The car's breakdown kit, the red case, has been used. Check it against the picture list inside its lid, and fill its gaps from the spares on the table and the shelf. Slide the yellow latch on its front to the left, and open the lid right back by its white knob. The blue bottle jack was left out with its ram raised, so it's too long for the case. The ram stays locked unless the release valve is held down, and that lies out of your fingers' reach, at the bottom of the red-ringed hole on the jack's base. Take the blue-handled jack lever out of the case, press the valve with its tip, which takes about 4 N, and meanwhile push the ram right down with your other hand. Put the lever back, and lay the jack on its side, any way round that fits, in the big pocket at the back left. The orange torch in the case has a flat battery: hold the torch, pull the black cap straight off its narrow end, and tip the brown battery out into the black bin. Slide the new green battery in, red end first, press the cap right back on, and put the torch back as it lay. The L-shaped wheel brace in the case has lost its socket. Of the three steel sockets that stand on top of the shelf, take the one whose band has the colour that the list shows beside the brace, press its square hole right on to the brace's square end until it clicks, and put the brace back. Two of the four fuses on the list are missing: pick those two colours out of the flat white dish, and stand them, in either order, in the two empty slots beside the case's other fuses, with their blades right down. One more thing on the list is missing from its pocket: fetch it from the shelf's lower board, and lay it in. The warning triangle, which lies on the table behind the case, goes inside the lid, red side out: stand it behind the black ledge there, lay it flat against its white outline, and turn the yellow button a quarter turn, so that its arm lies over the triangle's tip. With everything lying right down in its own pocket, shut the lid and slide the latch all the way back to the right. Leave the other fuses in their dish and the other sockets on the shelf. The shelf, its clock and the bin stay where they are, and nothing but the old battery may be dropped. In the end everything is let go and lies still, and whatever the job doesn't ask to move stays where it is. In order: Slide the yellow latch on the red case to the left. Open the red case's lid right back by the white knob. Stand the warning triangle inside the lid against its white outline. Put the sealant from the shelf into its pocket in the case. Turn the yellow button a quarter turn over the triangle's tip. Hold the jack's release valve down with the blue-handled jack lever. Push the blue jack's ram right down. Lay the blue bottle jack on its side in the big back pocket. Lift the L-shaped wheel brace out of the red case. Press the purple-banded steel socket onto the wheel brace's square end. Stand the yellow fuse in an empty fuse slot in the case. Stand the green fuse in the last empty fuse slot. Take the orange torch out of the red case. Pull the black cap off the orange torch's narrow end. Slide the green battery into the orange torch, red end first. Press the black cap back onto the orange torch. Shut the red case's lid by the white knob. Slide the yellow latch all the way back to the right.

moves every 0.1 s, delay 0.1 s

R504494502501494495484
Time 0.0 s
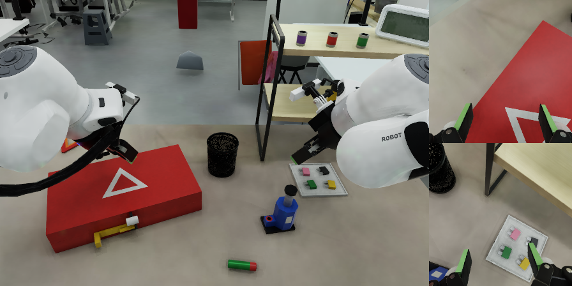C538 R562614393481585550578482560082e612503270 L449617389516587547587509452082e407504268

R507488505502488489484
R511483507502487486487
R510484506502487487500
R508486505503487487500
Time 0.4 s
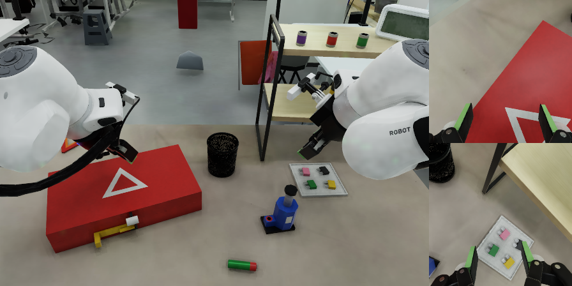C538 R565609395486586550561468573066e612503268 L449617389516587547587509452082e407504268

R509485506503487487500
R510485506503488487500
R510484506502487487500
R510485506502487487500
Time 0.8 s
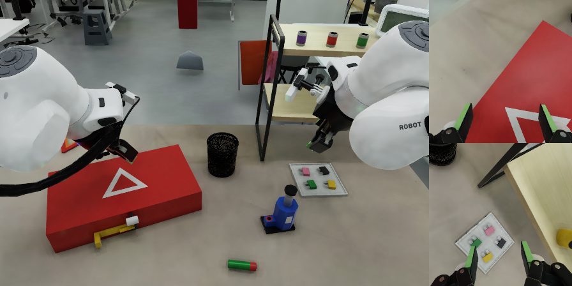C538 R568603397492585552538455581066e613503266 L449617389516587547587509452082e407504268

R510484506502487487500
R510485507503487487500
R510485506503487487500
R510485506503487487500
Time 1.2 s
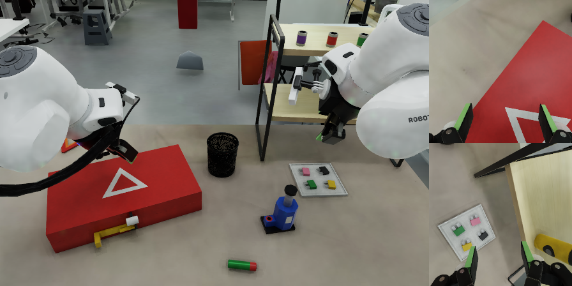C538 R572597400498584554512446584066e613504264 L449617389516587547587509452082e407504268

R509484506502487487500
R510484506502487487500
R510485506503487487500
R510485506503486487500
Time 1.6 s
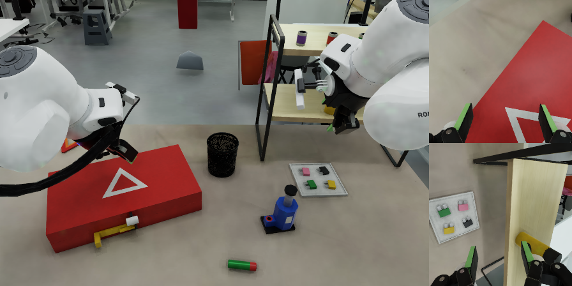C538 R575592402502582557488444582066e614504263 L449617389516587547587509452082e407504268

R509485506503487487500
R509484507503487487500
R509485506503487487500
R508489504502487487500 L499502488496494500460
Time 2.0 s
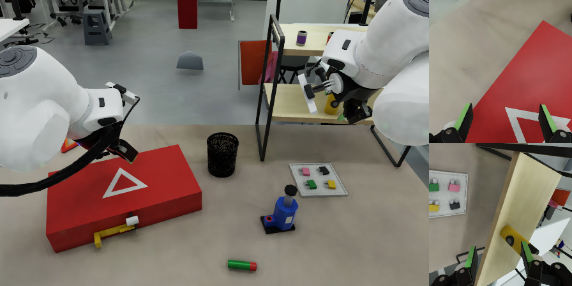C538 R578586405505579561462445574066e615504261 L449617389516587547587509452082e407504267

R506492503502487487500 L497504476491487499460
R502495502503487487500 L496502468489484500460
R502496501503486488500 L496501470490485500460
R502498500503486488500 L497503471490485500461
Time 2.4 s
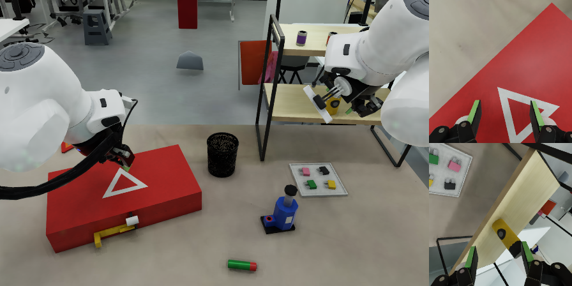C538 R580583406508575566435453560066e615504260 L448618378509593537595502470054e407504260

R503498500503487487500 L497504471490485500469
R502497501503487487500 L497503470490485500478
R502497501503487487500 L497503470490485500486
R502497501503486488500 L497503470490485499495
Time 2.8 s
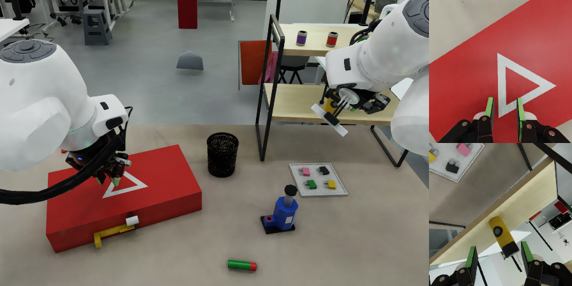C538 R580582407508571570417465544066e615504259 L447620366503597524600499492023e408505253

R503498500503486488500 L497503471490485499500
R502498500503486488500 L497503471490485499500
R502497501503487487500 L497503471490485500500
R502497501503488488500 L497502473491486500500
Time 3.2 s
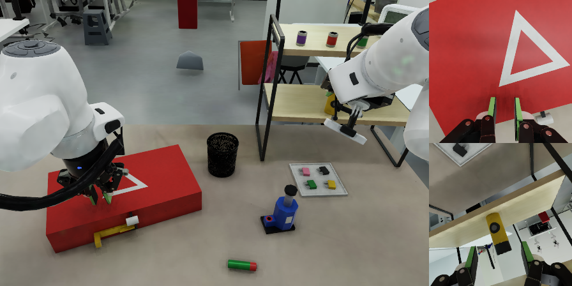C538 R581582407505566575405481524066e615505258 L446622354501600509599497515024e407506248

R502497500502490490500 L498501477493489500500
R501498500502492493500 L499502482494491499500
R501499500501496496500 L499501490497495499500
R501499500501496497500 L499501492497496500500
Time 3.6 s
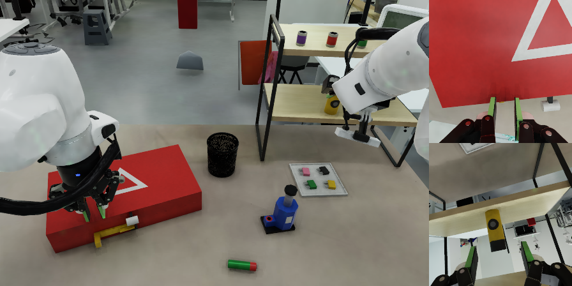C538 R581581407504564577401491513066e615505258 L446623346501600501596499528024e407507245

R501499500501495496500 L499500491497495500500
R501499500501495496500 L499501490497495500500
R502499500501497497500 L499500492498496499500
R500499500501497497500 L499501492497496500500
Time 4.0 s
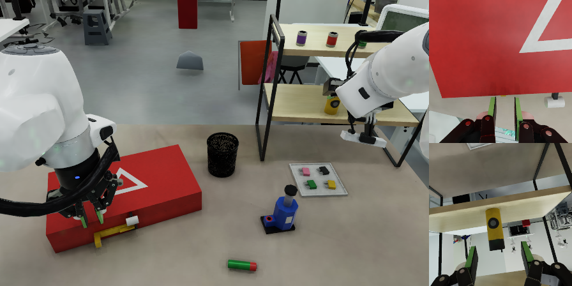C538 R581581407503563578400496507066e615505258 L446623343502600497594500534024e407507244

R501499500501496497500 L499500492497496500500
R501498500501496497500 L499500493498496500500
R501499500501498498500 L500499496
L500500498
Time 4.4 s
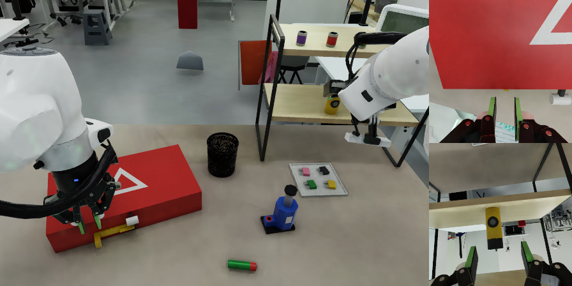C538 R581581407502562579400500502066e615505258 L446624340502600494592500539024e407507243

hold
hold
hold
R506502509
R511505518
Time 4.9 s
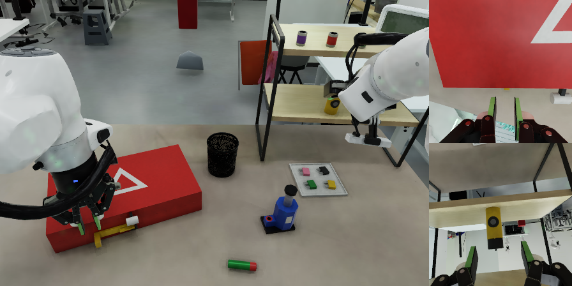C538 R582580408502561579400500503066e614504260 L446624340502600494592500539024e407507243

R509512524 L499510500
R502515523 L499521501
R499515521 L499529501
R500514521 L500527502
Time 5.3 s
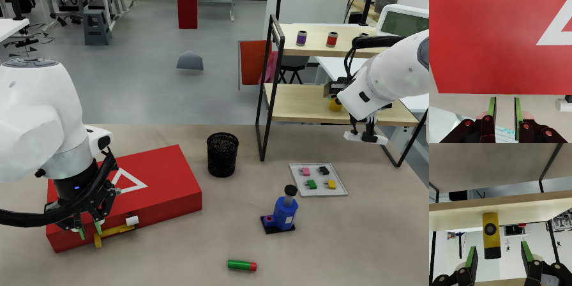C538 R584585416502562579400500503066e612503268 L445629340502600494592501539024e407507245

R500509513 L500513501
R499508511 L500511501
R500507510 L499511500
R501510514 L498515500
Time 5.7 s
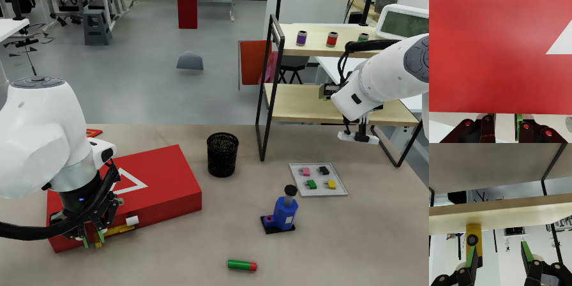C538 R584590422502561579400500503066e611503277 L445636340502600494592501539024e409505251

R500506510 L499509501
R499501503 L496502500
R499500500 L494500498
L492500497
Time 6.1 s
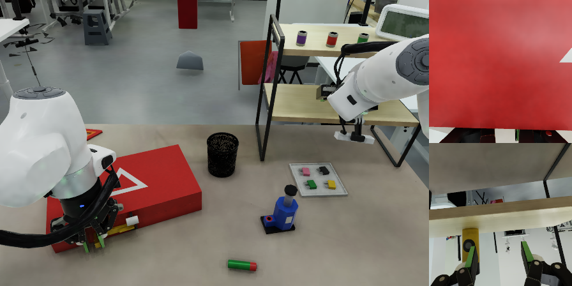C538 R584591424502561579400500502066e611503281 L444639340502600494592501539024e409505253

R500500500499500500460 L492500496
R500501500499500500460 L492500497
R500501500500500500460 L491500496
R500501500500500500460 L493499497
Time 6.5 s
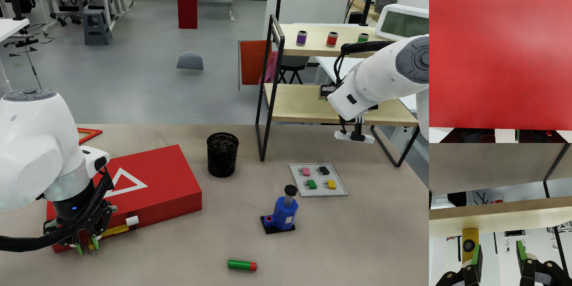C538 R584592424502562579400500502044e611503281 L441639339502600494592500539024e409505250

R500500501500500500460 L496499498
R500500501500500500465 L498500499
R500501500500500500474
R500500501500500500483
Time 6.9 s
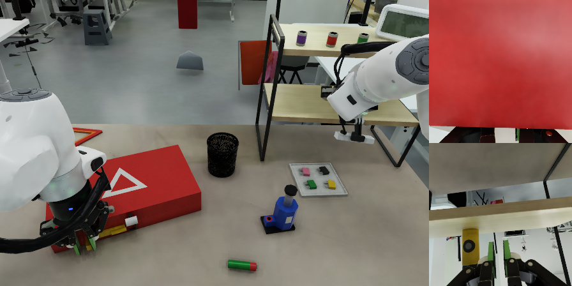C538 R584592424502562579400500502008e611503281 L441638338502600494592500539024e408506249

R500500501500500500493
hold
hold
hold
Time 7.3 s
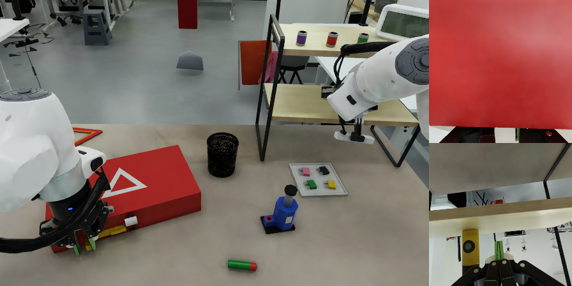C538 R584592424502562579400500502000e611503281 L440638338502600494592500539024e408506249

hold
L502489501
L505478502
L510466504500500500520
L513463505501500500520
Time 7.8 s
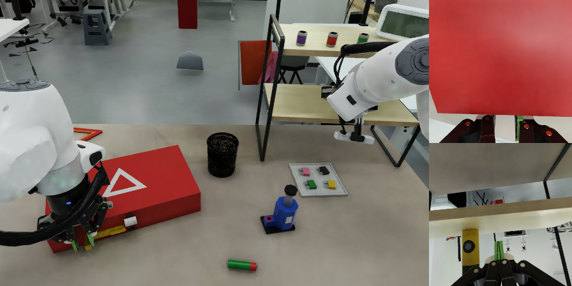C538 R584592424502562579400500502000e611503281 L441631339502600494592501539026e407507245

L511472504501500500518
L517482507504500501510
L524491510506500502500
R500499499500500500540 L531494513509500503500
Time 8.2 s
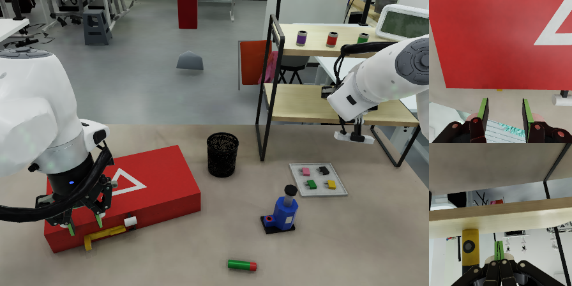C538 R584592424502562579400500502000e611503281 L447623341500600498592501539044e407508241

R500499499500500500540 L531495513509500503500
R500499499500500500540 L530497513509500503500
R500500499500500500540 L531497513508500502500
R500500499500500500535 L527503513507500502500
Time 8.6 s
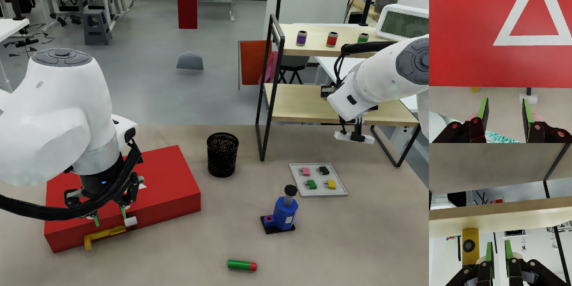C538 R584591424502562579400500502030e611503281 L458622346495599510592501538044e410507244

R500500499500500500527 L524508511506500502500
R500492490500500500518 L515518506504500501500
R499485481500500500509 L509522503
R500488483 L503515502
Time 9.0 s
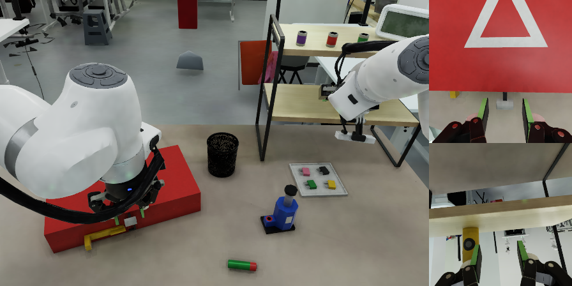C538 R584588421502561579400500502057e611503277 L462628349492599515592502538044e414506249

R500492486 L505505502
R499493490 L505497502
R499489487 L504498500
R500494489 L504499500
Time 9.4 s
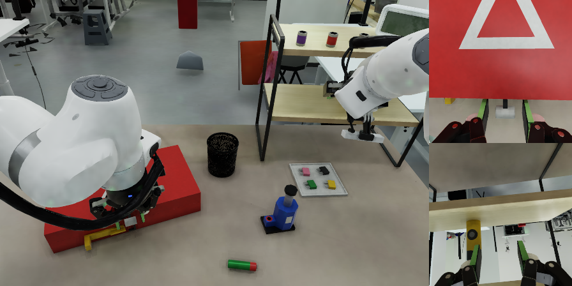C538 R584584415502561579400500502056e611503269 L463629349492599515592501538044e415506251

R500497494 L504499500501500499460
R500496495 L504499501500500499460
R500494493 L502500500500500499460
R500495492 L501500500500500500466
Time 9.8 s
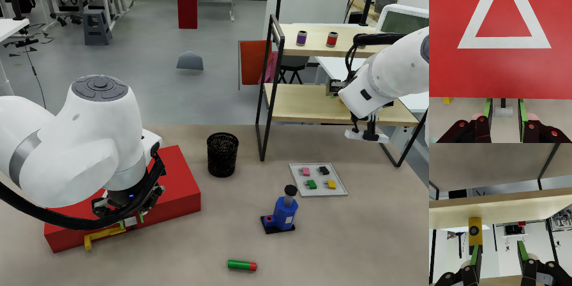C538 R584582413502561579400500502056e612504264 L463629349493599515592501539025e415506251

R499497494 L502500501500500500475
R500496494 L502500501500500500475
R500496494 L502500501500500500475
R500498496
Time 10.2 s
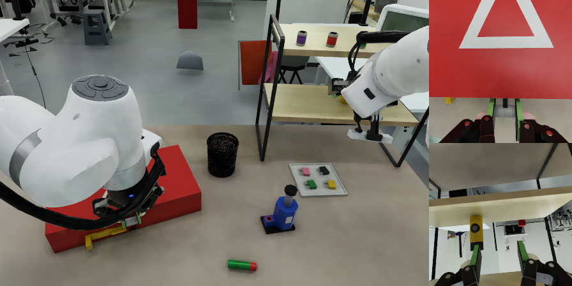C538 R584580410502561579400500502056e613504261 L463629349493599515592501539025e415506251

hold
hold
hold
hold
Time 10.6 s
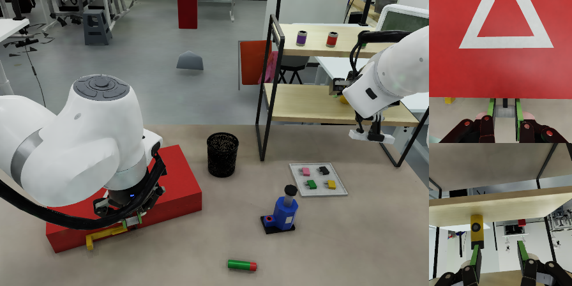C538 R584580410502562579400500502056e614504260 L464629349493599515592501539025e415506251

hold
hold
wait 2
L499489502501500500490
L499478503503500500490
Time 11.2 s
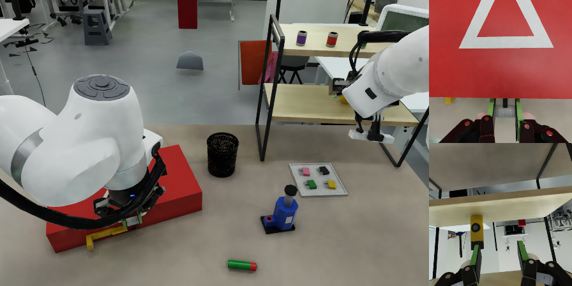C538 R584580410502562579400500502056e614504260 L464629349493599515592501539025e415506250

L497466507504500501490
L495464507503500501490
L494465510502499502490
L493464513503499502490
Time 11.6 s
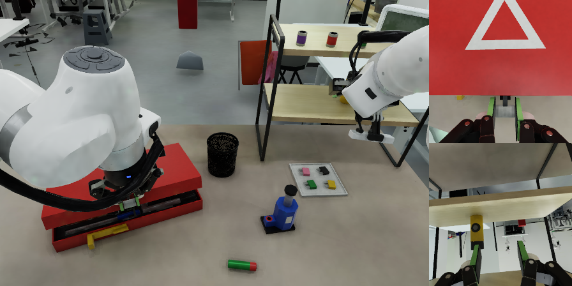C538 R584580410502562579400500502056e614504260 L463615353491597521592500538025e413507243

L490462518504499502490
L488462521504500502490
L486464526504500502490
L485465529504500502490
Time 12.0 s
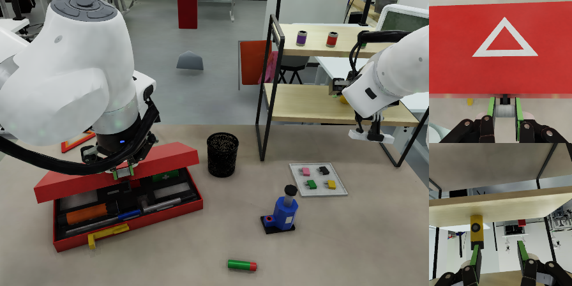C538 R584580410502562579400500502056e614504260 L459600362489596527592500538025e413508242

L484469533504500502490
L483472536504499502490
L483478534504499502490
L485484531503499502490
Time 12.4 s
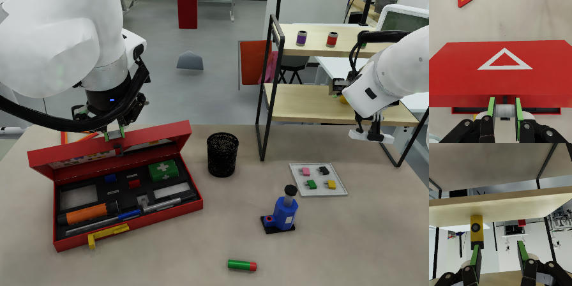C538 R584580410502562579400500502056e614504260 L453588377486593534592500538025e415507246

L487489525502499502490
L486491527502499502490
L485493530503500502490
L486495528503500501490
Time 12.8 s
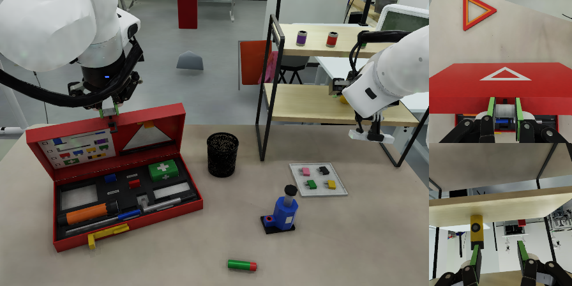C538 R584580410502562579400500502056e614504260 L449584387484591537592500539025e416506252

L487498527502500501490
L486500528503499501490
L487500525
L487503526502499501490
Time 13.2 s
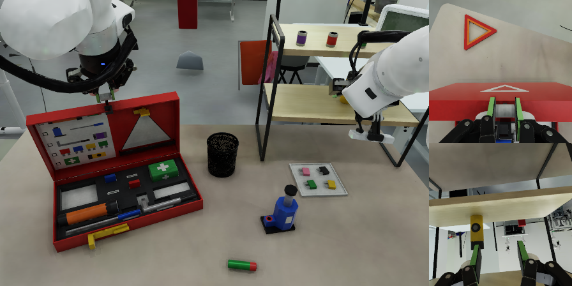C538 R584580410502562579400500502056e614504260 L443582401483589542592500538025e416504262

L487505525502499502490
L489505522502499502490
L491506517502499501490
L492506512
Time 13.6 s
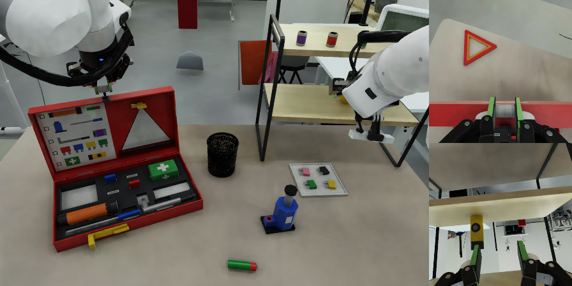C538 R584580410502562579400500502056e614504260 L439584411481587545592500538025e415504270

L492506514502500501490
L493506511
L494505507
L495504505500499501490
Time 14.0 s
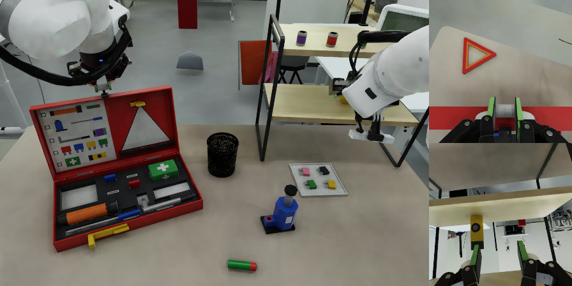C538 R584580410502562579400500502056e614504260 L436585416481586547592500538025e415504275

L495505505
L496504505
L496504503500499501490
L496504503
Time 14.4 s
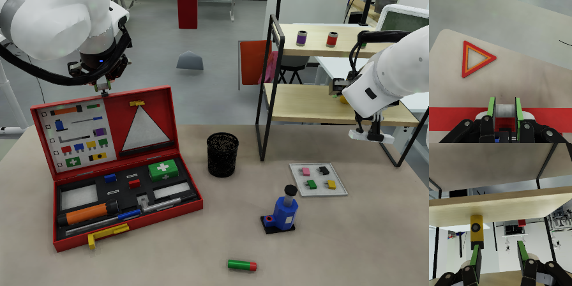C538 R584580410502562579400500502056e614504260 L435587419480586548592500538025e414505278

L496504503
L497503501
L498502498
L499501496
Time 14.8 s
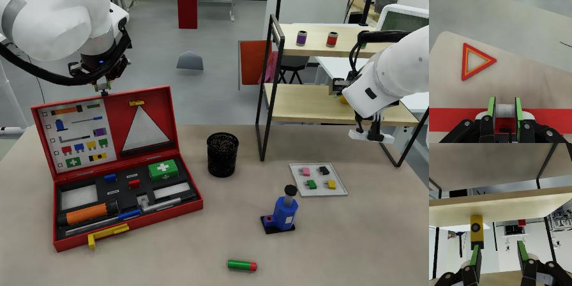C538 R584580410502562579400500502056e614504260 L434587421480585548592500538025e414505279

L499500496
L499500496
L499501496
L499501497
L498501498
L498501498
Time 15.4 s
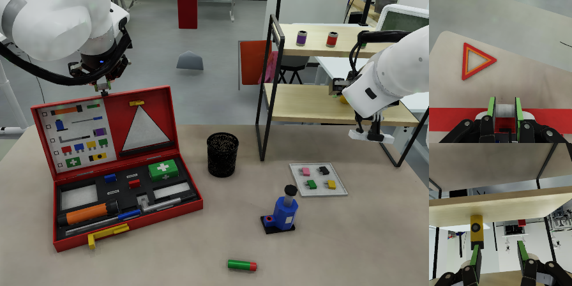C538 R584580410502562579400500502056e614504260 L435587420480585548592500539025e414505279

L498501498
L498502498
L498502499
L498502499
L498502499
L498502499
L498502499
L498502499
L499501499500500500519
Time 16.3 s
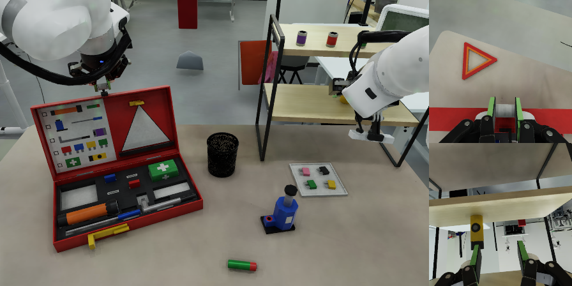C538 R584580410502562579400500502056e614504260 L435587420479585548592500539025e414505279

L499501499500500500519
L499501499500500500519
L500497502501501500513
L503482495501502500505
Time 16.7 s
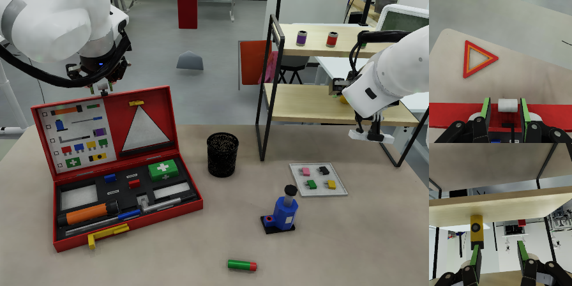C538 R584580410502562579400500502056e614504260 L434588419479586547592501539044e414505277

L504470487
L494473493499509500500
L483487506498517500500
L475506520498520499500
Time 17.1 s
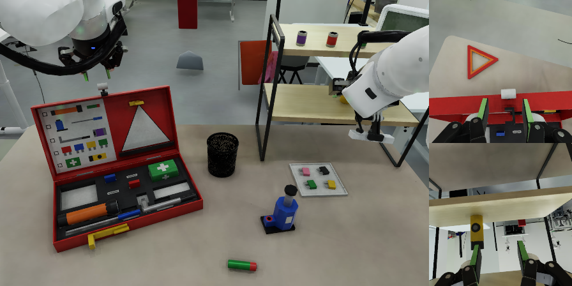C538 R584580410502562579400500502056e614504260 L432578417485586549596502527044e414504272

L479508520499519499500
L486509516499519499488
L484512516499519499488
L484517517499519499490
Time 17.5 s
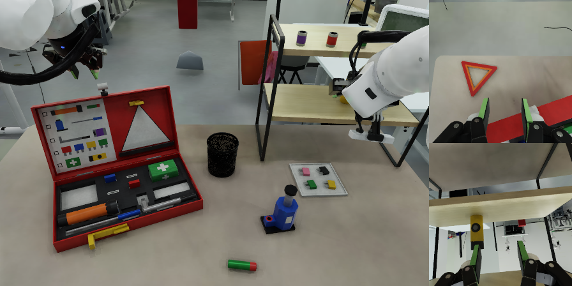C538 R584580410502562579400500502056e614504260 L423583424499587549600502499034e410505278

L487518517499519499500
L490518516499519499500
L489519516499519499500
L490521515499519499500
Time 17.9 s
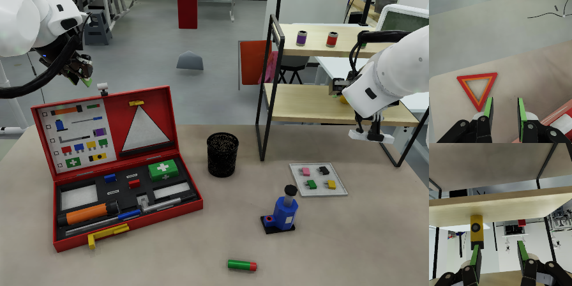C538 R584580410502562579400500502056e614504260 L418591429512588546596501472032e408506286

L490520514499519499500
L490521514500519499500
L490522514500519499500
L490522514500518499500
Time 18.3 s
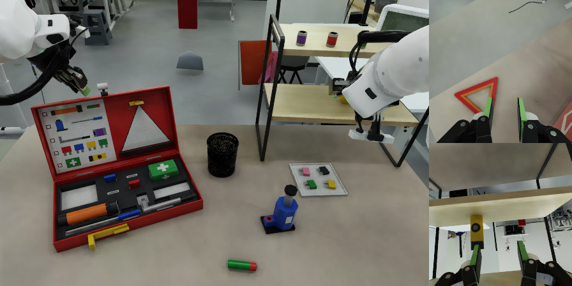C538 R584580410502562579400500502056e614504260 L413601434525588540585500447032e406509297

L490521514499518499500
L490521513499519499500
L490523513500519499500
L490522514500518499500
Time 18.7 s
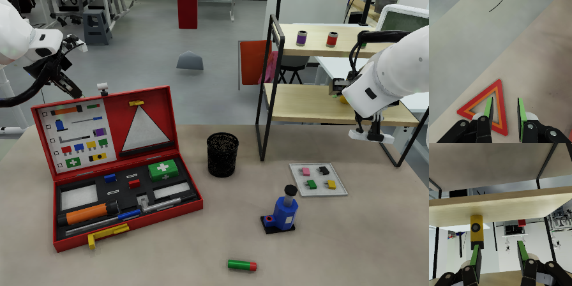C538 R584580410502562579400500502056e614504260 L409611438535589531567499426032e402515308

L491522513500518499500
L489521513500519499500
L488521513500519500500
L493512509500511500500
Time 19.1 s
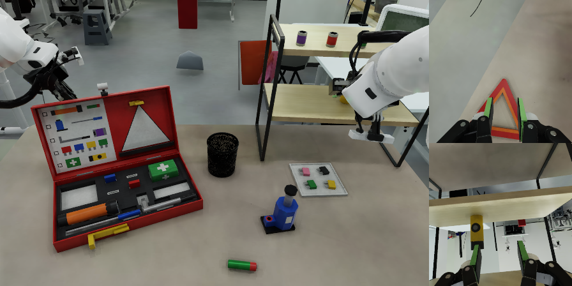C538 R584580410502562579400500502056e614504260 L404620442542588520545499411032e398522318

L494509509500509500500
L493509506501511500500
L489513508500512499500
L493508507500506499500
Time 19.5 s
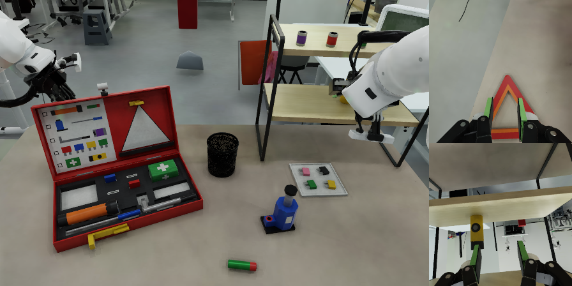C538 R584580410502562579400500502056e614504260 L402624444544588515533499406032e395527323

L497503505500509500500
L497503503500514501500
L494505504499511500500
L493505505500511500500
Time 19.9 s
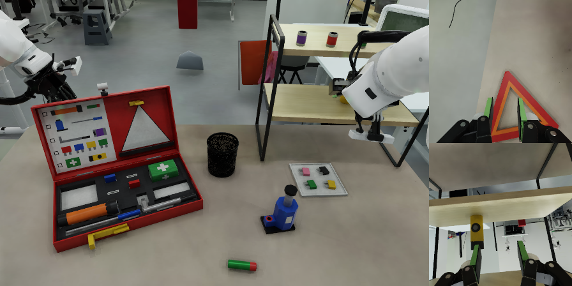C538 R584580410502562579400500502056e614504260 L400627446546588507517498402032e392534329

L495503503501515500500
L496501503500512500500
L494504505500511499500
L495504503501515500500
